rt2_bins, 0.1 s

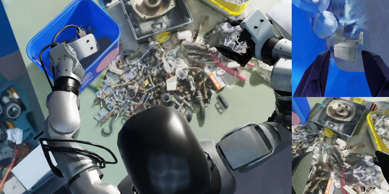R 241 -274 203, 74 33 -59, 37 -93 -5, 82. L 410 110 46, 30 1 -95, -95 -7 -30, 40. Camera 38 43 1016, 18 -9 -98, -42 -91 0

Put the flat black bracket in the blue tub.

0 128 128 128 128 128 128 0 128 128 141 128 128 128 128
